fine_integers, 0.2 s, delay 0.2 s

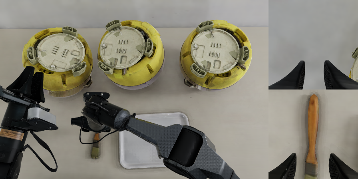R 236 152 62, 6 16 -99, 2 -99 -16, 45. L 266 250 385, 98 -16 11, 7 -24 -97, 26. Camera -3 -11 863, 44 4 -90, 2 -100 -4
23637,15174,6210,-29806,-196,-918,4473,26648,25043,38459,-12210,11512,-15527,2586

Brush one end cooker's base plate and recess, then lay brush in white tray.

23489,15856,2695,-29911,-52,-812,4438,26667,25031,38464,-12196,11500,-15519,2556
